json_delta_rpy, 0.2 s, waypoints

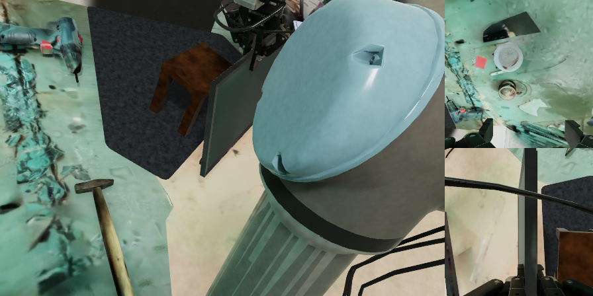R 553 -379 251, -17 -15 -97, 72 65 -23, 15. L 378 353 422, 49 -3 -87, 1 100 -3, 88. Camera 1 5 708, 54 -42 -73, -25 -91 34

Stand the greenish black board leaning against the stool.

{"right": {"position": {"x": 4.9, "y": 0.3, "z": -1.0}, "rotation": {"roll": -1.6, "pitch": 1.0, "yaw": 0.0}, "grip": 0.00}}
